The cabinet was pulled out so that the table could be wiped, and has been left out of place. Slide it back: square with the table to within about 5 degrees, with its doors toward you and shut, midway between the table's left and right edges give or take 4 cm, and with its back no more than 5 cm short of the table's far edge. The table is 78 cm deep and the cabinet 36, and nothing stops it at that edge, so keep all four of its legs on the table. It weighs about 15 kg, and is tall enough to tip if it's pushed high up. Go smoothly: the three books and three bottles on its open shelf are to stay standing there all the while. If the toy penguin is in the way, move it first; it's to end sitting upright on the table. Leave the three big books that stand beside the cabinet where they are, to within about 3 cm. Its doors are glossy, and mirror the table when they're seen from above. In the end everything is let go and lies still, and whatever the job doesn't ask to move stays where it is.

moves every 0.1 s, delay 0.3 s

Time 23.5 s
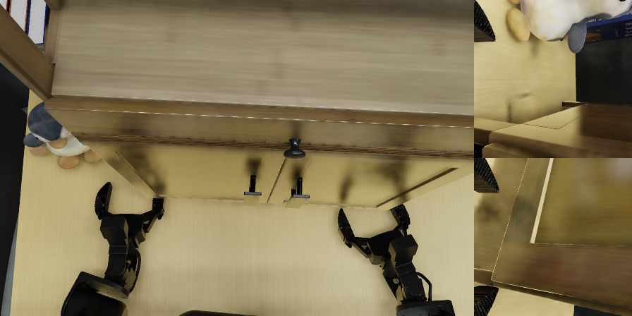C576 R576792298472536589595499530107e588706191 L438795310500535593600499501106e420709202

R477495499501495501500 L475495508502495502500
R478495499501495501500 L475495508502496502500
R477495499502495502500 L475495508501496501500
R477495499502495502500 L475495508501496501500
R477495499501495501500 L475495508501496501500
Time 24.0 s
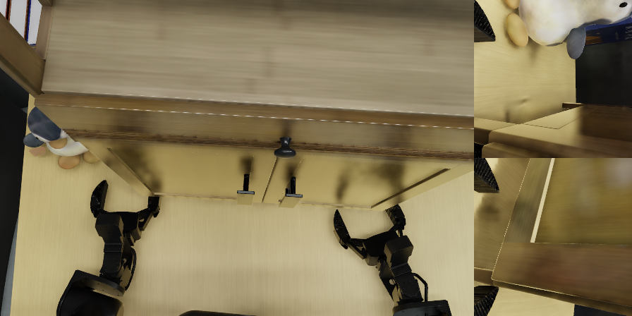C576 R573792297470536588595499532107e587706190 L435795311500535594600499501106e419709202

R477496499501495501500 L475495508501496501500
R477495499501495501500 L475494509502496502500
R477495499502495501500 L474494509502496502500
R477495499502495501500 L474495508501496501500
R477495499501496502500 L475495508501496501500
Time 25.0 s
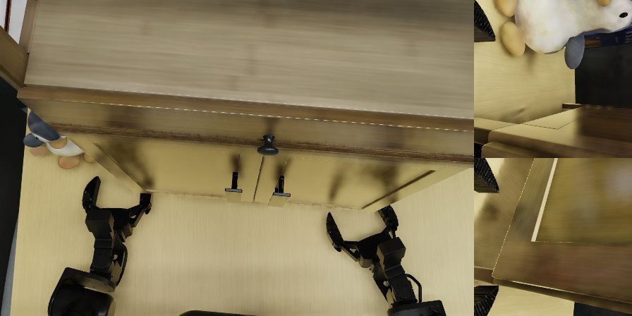C576 R568792296468536588594499534107e587706189 L431795313501536593600499500106e418709204

R477496498501495502500 L474495508501495502500
R477496499501495501500 L475495508501496501500
R477496498501495501500 L475495508501496501500
R476495498501495501500 L474494508502495502500
R476495498501495501500 L474494508502495502500
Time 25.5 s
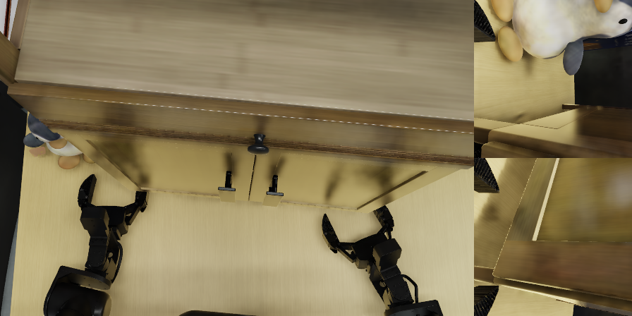C576 R565792295467536587593499536107e587705189 L429795314502536593600498499106e417708205

R476495498501495502500 L474495508501496501500
R477495498501495502500 L475495508501496501500
R478495498501495502500 L475494508501496502500
R477496498501495501500 L475495508501496502500
R478496498502496501500 L475495507501495501500
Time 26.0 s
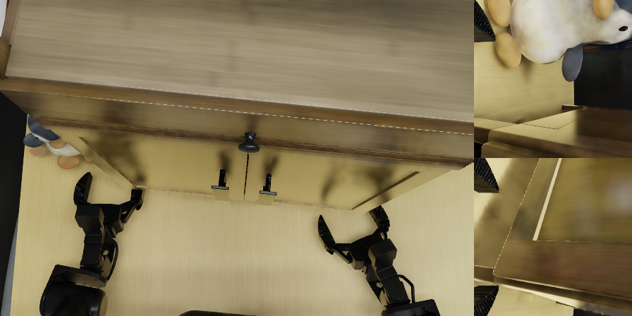C576 R563792295466536587593499537107e587705188 L426795316502535593600498499106e417708206

R479495498502496502500 L476495507501495501500
R484496499501496502500 L482495505501496501500
R489497499501496501500 L487496504502496502500
R492498499501496501500 L490496503502496502500
R494499499501497501500 L492497502501496501500
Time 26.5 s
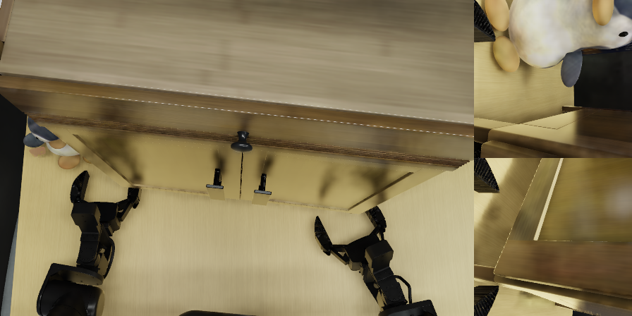C576 R561792294465536586592499538107e587706188 L424794316501536593600499499106e417708206

R496499499 L494498502500497500500
R498500500 L496498501
R500500500 L498499501e505502497
R501500500 L500499501e506502497
R502500500 L500499500
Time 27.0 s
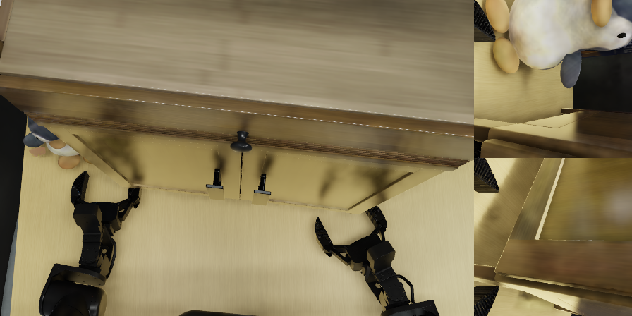C576 R561792294462535586591499541107e587706189 L424794316499535594600499502106e417708206

hold
hold
hold
hold
R502498496 L500498492
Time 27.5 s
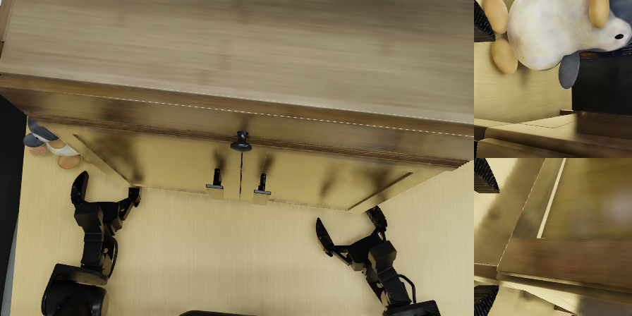C576 R561792294461534585591500542107e587706189 L424794316497534594600500503106e418708204

R503497493 L501496484
R505496489 L501494474
R506495488 L502492469
R506495487 L503490466
R505495487 L505489464500502500500
R505496489 L505491470
R506495487500497501500 L510492471501509499460
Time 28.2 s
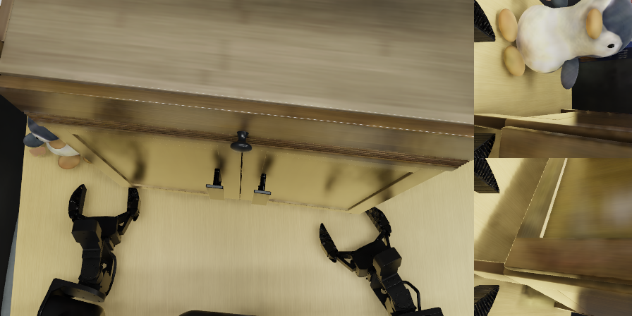C576 R563790289461534585591500542107e589704186 L424790305496534594600500504106e413705195

R508493484501494501500 L517489470502515499460e487487483
R508496487501495500500 L510494477500511500460e491490487
R508497486500495500460 L516493483500510499460
R507494483501492501460 L526490485501514499460
R507496486501494500460 L522493488501512499460
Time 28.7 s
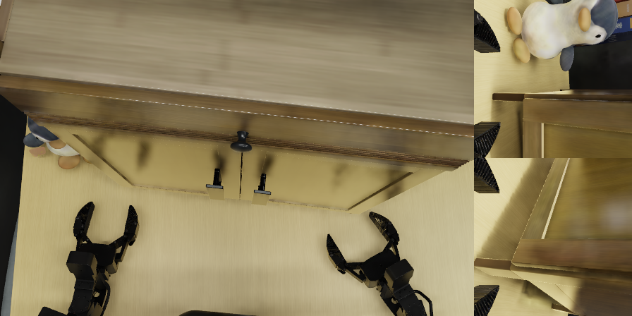C576 R566787283455533583588500547107e592701184 L430785290511533594599499488069e407699187

R508497487501495500460 L524494490501512499460
R507492485501492501460 L531493490501515499469
R508495488500494500460 L524494493501511499482
R506492490501494500460 L525494496502511499500
R504488487501492501465 L534493495502515499500
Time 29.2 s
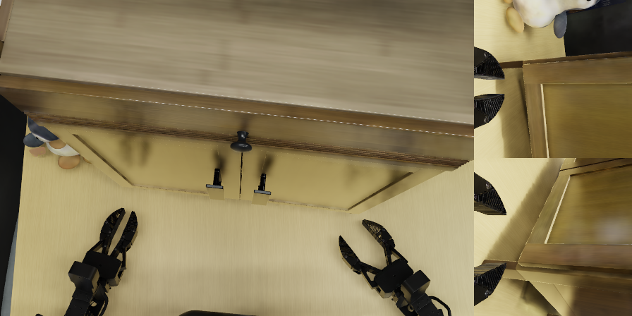C576 R569783275444530577581501559042e596699184 L444781285535531589593498464002e403696186

R505491490501494501478 L525495497501511499500
R499490499501494501492 L525496498501511499500
R494488506501492501500 L533496496501515499500
R495488508502494501500 L525496499501511500500e503503504
R493494511502494501500 L525497501501511500500e505505505
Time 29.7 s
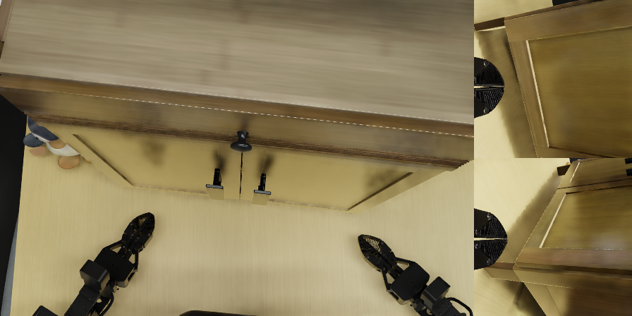C576 R571778272434528570573501568000e600698186 L458778283554528579583498444000e402697189

R488498513501493501500 L532496500502514499500
R492498514501495500500 L524496502502511499500
R494499510 L525497502501511499500
R493500509 L533498500501515499500
R493499508 L527497502501511499500
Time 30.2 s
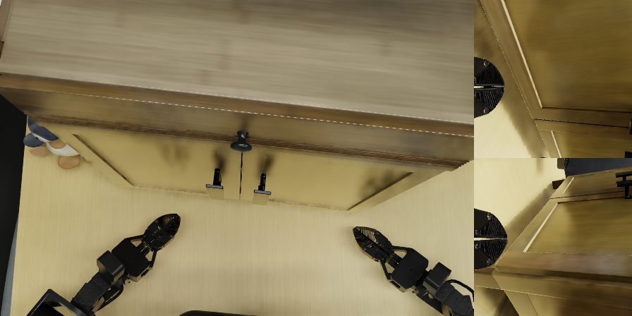C576 R567775277427525564566500575000e602698190 L470776283569526568570499429000e404699194

R495498507 L525498504501511499500
R495499507 L533498501501515499500
R496499505 L526497505502511500500
R497499504 L524498506502509500500
R497499504 L526501505501509500500
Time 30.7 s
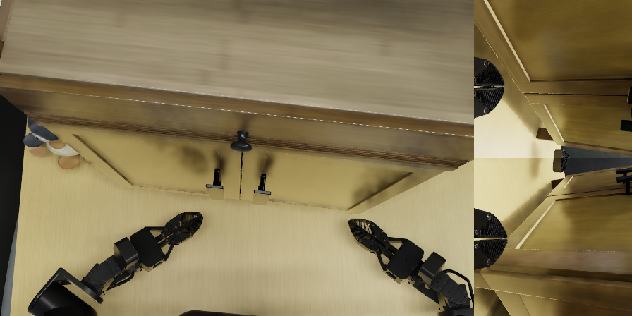C576 R565775281427526564566500575000e602698192 L486776283583524550551499414000e407702201

R497499504 L526499506501508499500e517510513
R498499503e497502499 L520500507500505499500e514508508
R499499502 L514500509
R499498503 L511500508
L507500504
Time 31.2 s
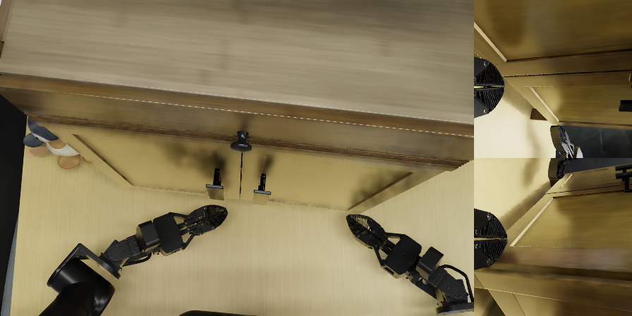C576 R564775283427526563565500576000e602698192 L497775286590522538539500408000e412706208

R499500501 L505499504
R499500501 L505499504
R499499502 L506498504
R499498503 L505498504
R500498503 L504498504
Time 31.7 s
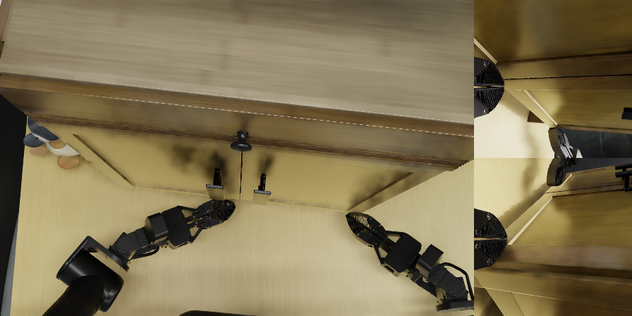C576 R564774284427526563565500576000e602699192 L501775290590522538539500408000e415707210

R500498503 L503497504
R500498504 L503496504
R500498504 L502496504
R501498504 L501496504
R501498504 L501497504
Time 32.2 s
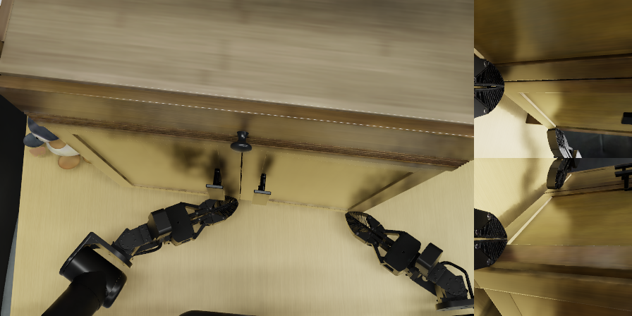C576 R563774284426526563565500576000e602699192 L502775290590523538539499408000e415707211

R501498504 L501497504
R501498504 L501497504
R501498504 L501497504
R501498503 L501497504
R501498503 L501497504
R501498503 L501497504
R501498503 L501497504
R501498503 L501497504
R501498503 L501497504
R501498503 L501497504
R502496505 L500494506
R503493507 L500491508
R503491509 L500490510
R504490511 L500488512
R505489512 L500487513502498499500
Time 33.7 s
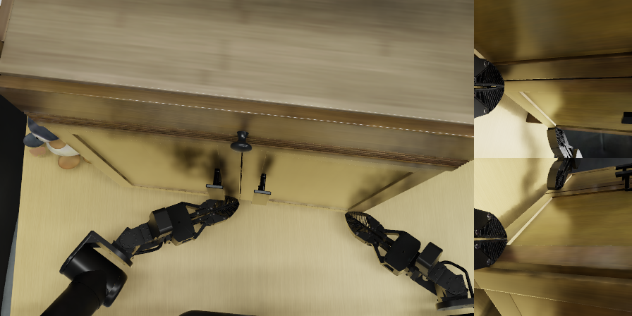C576 R563774284426527562564501577000e603698192 L502775290590524536538499407000e415707211

R506488514503502501500 L500486515502497499500
R506488515503502501500 L501487515503497498500
R506489515503501501500 L501488516503497498500
R506490516503501501500 L501488516502497498500
R506490516503502500500 L501488517502497498500
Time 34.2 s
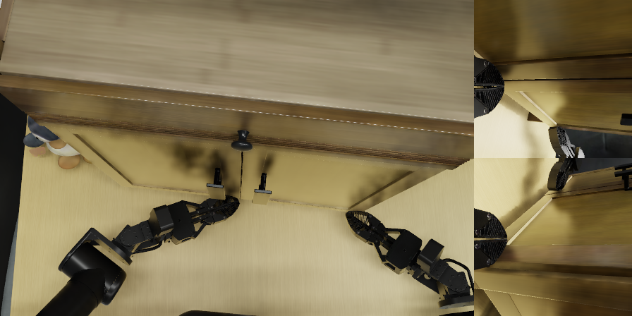C576 R564774284426528561564502577000e604697193 L502774291590525536538498407000e413707211

R506490516503502500500 L501489517503497498500
R505491515503502500500 L500489516503497499500
R505491515 L500490516502498499500
R505492515 L500490516502498499500
R505492515502501501500 L500490516503497498500
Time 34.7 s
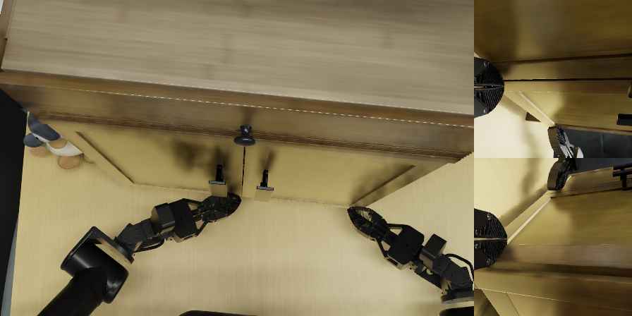C576 R565773287425527560563502578000e604697194 L503773292590525537539498408000e414707211

R506492514 L500490516503497498500
R506492514 L500490516502497499500
R505492514 L500490516502497499500
R505492514 L500490516502497499500
R505492513 L500490516502497499500
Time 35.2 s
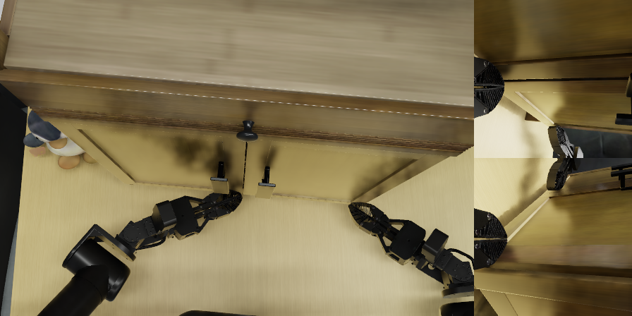C576 R565772289425527560563502578000e604698196 L504773294589524538539498408000e415707212

R505492513502501500500 L500490516502497499500
R505493513 L500490516502497499500
R505492514 L500490517503497498500
R505492514 L500490517503497498500
R504493513 L499490517502498499500
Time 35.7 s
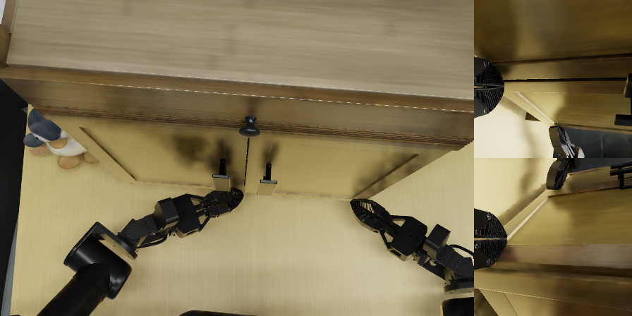C576 R566772291424527559562502578000e605698197 L505773295589525538540498408000e415707213

R504493512502501501500 L499490516502498499500
R504493512 L499490516502497499500
R504493512 L499490517502497499500
R504493513502501500500 L499490517502497499500
R504493513 L499490517503497499500
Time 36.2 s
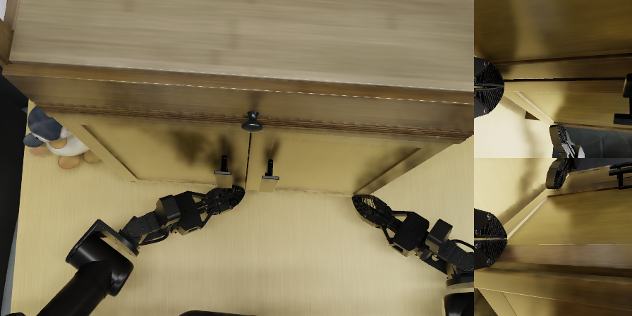C576 R567771293424527559562502579000e605698199 L505772297589525538540498408000e416708213

R504493513 L500489517503497499500
R504493512 L500489517502497498500
R504493512 L499490517502497498500
R504493512 L499490517502497499500
R503493511 L499490517502497499500
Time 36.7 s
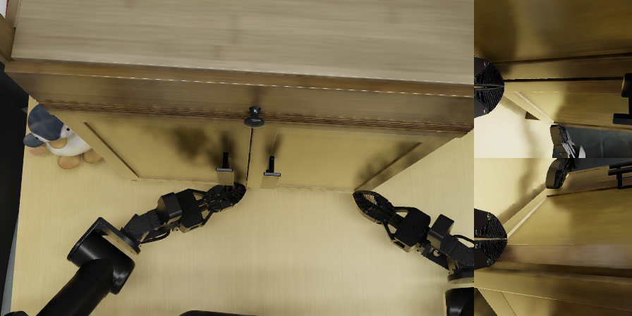C576 R568771295424527559561501579000e605698200 L506772298589525539541498409000e416708214

R503494511502500501500 L499489517503497499500
R503494511 L499489517503497499500
R504493512 L499489517503497499500
R504493512 L499489518502497498500
R503494512 L499489518502497498500
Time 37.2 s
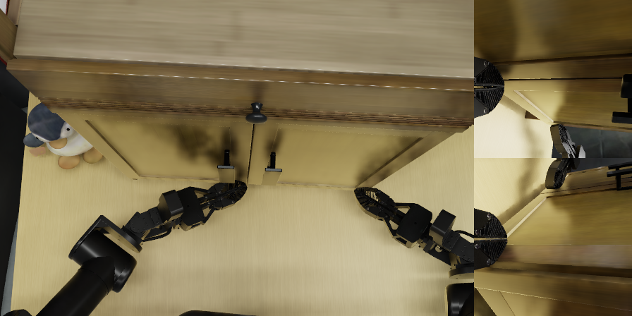C576 R568770297423527557560501580000e605698202 L507772299588525539541498409000e417708215

R503494512 L499489518502497499500
R503494511 L499489517503497499500
R503494511 L499489517503497499500
R503494511 L499489517503496499500
R503494511 L499489518502496499500
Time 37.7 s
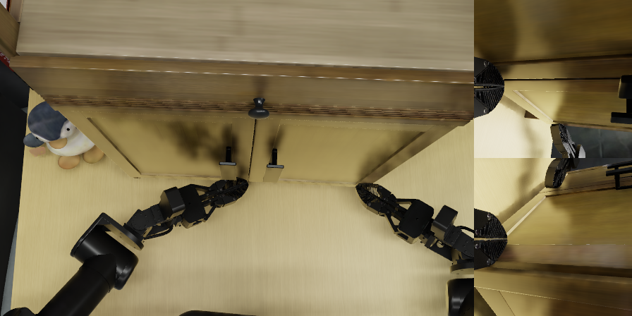C576 R569770299423527558560501580000e605699204 L507772301588525540541498409000e417708215

R503494511502501501500 L499489518502497498500
R502494511 L499489517503497498500
R502494511 L499489518503497499500
R502494510 L499489518502497499500
R502494511501501500500 L499489518502497499500
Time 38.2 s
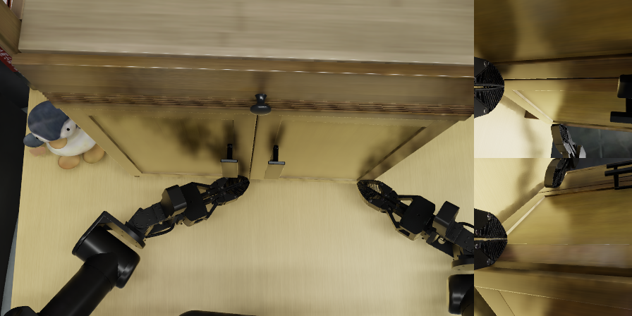C576 R570769301423526558560501580000e605699205 L508772302588525541542498409000e418708216

R502495510 L499489518503497499500
R502494510 L499488517503497498500
R502494510502500501500 L498488517503497498500
R502495510 L498488517502497499500
R503494511 L499488518502497499500
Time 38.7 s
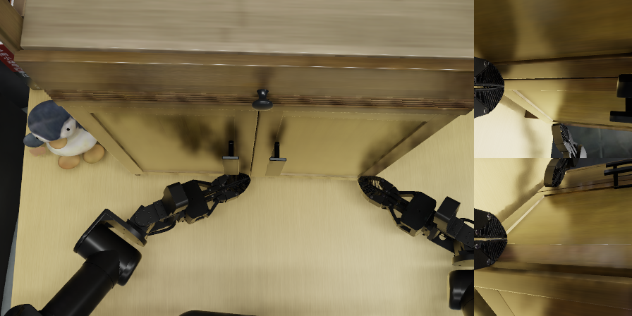C576 R570769303423527557560501580000e605699207 L508771304588525541543499410000e419709217

R502494511 L499488518503497499500
R502494511 L498488518503497498500
R502494511 L498488518503496498500
R502494511 L499488518502496499500
R502495510501501500500 L499489518502497499500
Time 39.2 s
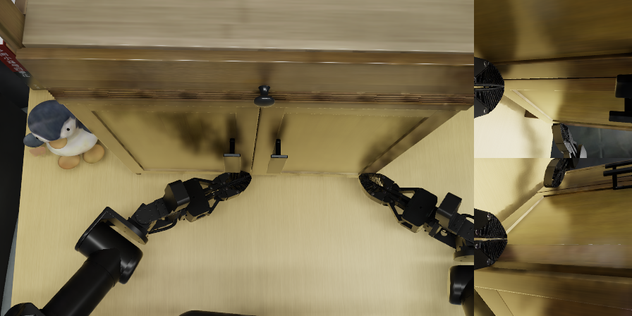C576 R571768305422526557559501581000e604700209 L509771305588525541543498410000e419709217

R502495510 L498488518503497498500
R501495510 L498488518503497498500
R501494510502500501500 L498488518503497499500
R502494510 L498488518502497499500
R502495510 L498488518502497499500
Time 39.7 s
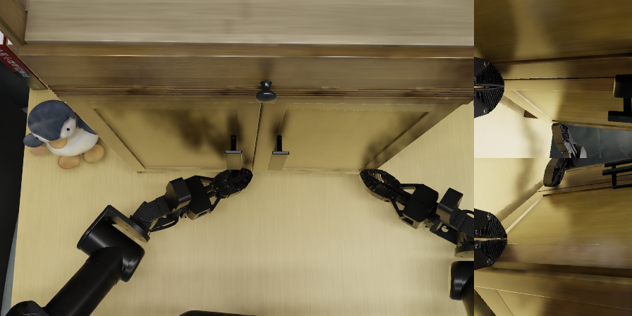C576 R571768307422527556559501581000e604700210 L510771306587525542544498410000e420709218

R502495510 L498488518503497498500
R502495510 L498488518503496498500e505502502
R502494510 L498488518503496499500
R501495509 L498488518502497499500
R501495509501500500500 L498488518502497498500
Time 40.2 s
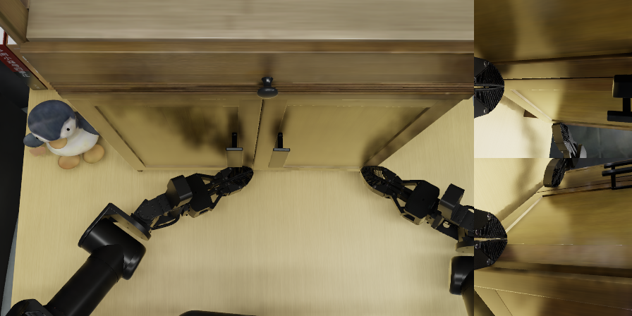C576 R572768309421526556558501581000e604700213 L510771308587525543545498410000e421709219

R501495510 L498488518503497498500
R501495510 L498488518503497499500
R502495508 L498488518503497499500
R501495508 L498488517503497499500
R501495507 L497488516503497499500
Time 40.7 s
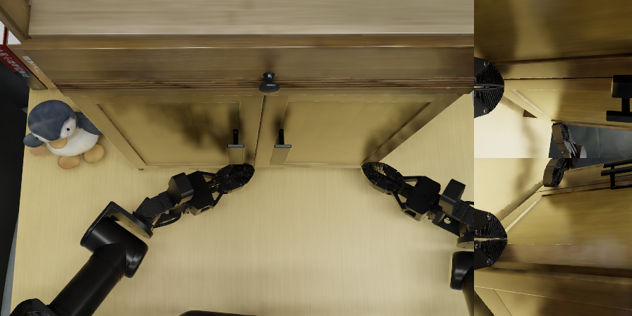C576 R572767310421527555557501582000e603700214 L511770309587525543545498411000e422709219

R501495506 L497488516502497499500
R500496506 L497488516502497499500
R500496506 L497488516503497498500
R500496505 L497488515503497498500
R500496505 L496489515503497499500
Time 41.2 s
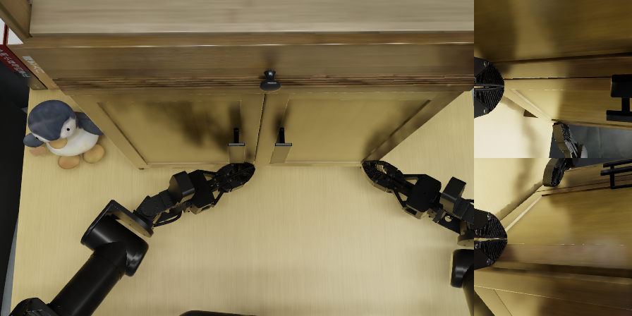C576 R573767311421527555557501582000e603700215 L511770309587525543545498411000e422709219

R500496505 L496489515503497499500
R500496505 L497488515503497499500
R500496505 L497488515503497499500
R500496505 L496488515503497498500
R500496505 L497488515502497498500
R500496505 L497489515502497499500
R500496505 L496489515503497499500
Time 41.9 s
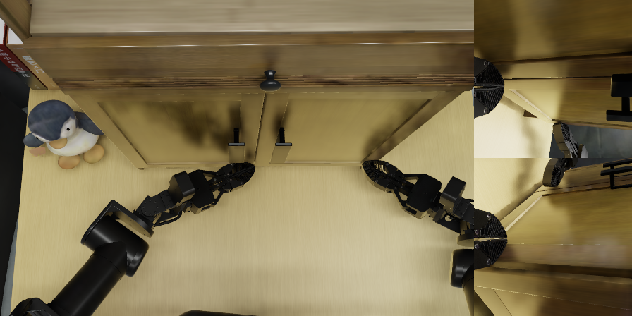C576 R573767311421527555557501582000e603700215 L511770309587525543545499411000e422710219

R500496505 L496488515503497499500
R500496505 L496489515503497499500
R500496506 L497488516503497498500
R500496506 L497488516503497498500
R501495508 L497488517502497499500
R501495509 L497488518502497499500
